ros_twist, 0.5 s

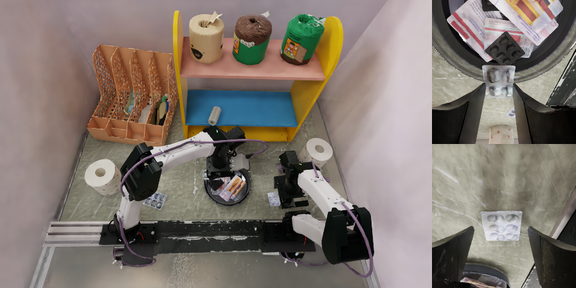R 136 -287 22, 2 -20 -98, -100 -8 0, 81. L 208 -8 96, -3 -15 -99, -100 1 3, 39. Camera -175 24 944, 52 -5 -85, -2 -100 4

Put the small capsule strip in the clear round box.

right_twist: {linear: {x: -0.004, y: -0.001, z: -0.007}, angular: {x: 0.01, y: 0.02, z: -0.02}}
right_gripper: {position: 0.081}
left_twist: {linear: {x: -0.009, y: -0.031, z: -0.001}, angular: {x: 0.00, y: -0.01, z: 0.01}}
left_gripper: {position: 0.028}
